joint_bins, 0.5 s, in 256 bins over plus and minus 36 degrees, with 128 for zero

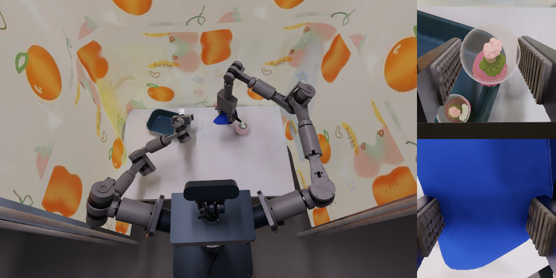R joints 0 77 33 -58 83 102 103, 494 -96 220, 1 0 -100, -70 -71 -1, 52. L joints 28 101 -52 -89 -9 106 -66, 568 133 139, 63 0 -78, 3 -100 2, 44. Camera -178 7 1304, 46 -1 -89, -4 -100 -1

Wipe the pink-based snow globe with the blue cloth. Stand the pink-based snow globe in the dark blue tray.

128 128 128 128 128 128 128 38 134 131 119 151 157 139 102 0
